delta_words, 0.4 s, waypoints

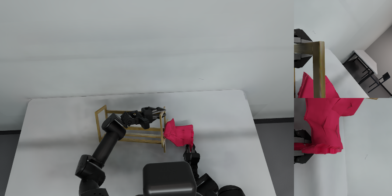R 249 1268 341, 8 29 95, 100 1 -8, 13. L 76 1084 479, 94 21 28, 5 70 -71, 20. Camera 1348, -1 88 47, 100 1 0

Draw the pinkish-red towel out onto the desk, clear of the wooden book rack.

R right 49 up 6 near 5 tipnear 1 cw 2 close 13 L right 0 tipaway 0 close 20
